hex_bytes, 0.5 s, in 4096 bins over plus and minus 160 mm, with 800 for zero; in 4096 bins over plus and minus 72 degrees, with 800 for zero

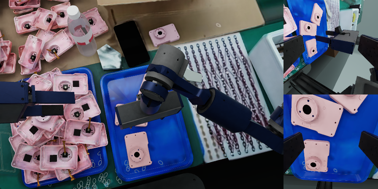R 6 797 166, -5 100 4, 96 3 29, 86. L -188 638 169, 85 50 14, 49 -87 8, 86. Camera 868, -1 96 29, 100 1 0

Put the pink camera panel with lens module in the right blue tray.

E36BA885682AA1773D000800800800800800800008
